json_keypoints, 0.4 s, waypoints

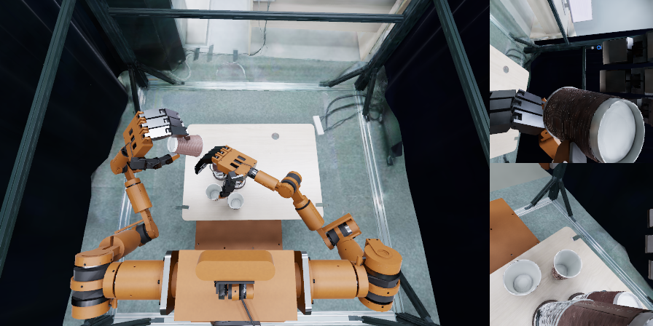R 342 85 356, -62 15 -77, -78 -16 60, 114, tips -127 -31 147, -224 -160 110, -202 -193 107, -176 -220 93. L 442 223 574, 10 -67 -73, 86 -32 41, 52, tips -131 57 132, -157 128 127, -119 143 128, -94 167 116. Camera 78 -10 1463, 32 -1 -95, 0 -100 2
{"right": {"points": [416.3, 66.8, 448.5, 394.5, 95.8, 315.9, 289.4, 74.4, 396.3], "thumb": [-127.5, -30.8, 147.1], "index": [-224.3, -160.4, 109.7], "middle": [-201.8, -192.9, 106.5], "ring": [-175.5, -219.9, 93.0]}, "left": {"points": [429.5, 303.7, 662.2, 472.9, 211.6, 589.1, 411.1, 234.4, 559.4], "thumb": [-130.7, 57.2, 131.5], "index": [-157.2, 127.8, 126.8], "middle": [-119.5, 142.9, 127.9], "ring": [-94.3, 166.8, 116.3]}}

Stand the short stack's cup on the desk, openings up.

{"right": {"points": [536.8, 62.3, 535.1, 477.2, 128.2, 430.3, 403.9, 96.8, 537.5], "thumb": [-127.5, -31.1, 146.9], "index": [-224.3, -160.3, 109.8], "middle": [-201.7, -192.8, 106.6]}, "left": {"points": [429.4, 303.7, 662.1, 472.5, 211.8, 588.9, 411.5, 234.2, 559.5], "thumb": [-130.9, 57.1, 131.6], "index": [-157.5, 128.1, 126.7], "middle": [-118.9, 142.3, 128.0], "ring": [-94.3, 166.9, 116.3]}}
